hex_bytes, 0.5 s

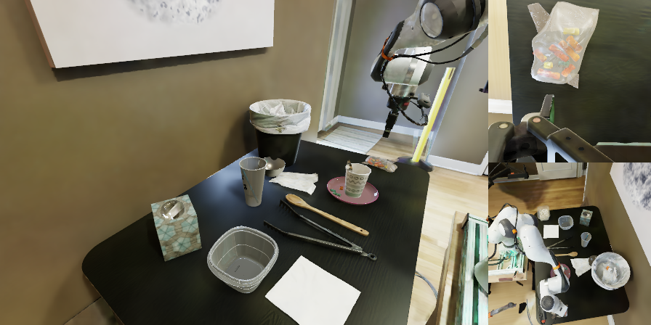R 606 391 962, -8 100 4, -55 -1 -84, 87. Camera 566, -1 47 88, 100 3 0

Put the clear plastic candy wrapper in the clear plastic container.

75C6FD8D781D85687E015
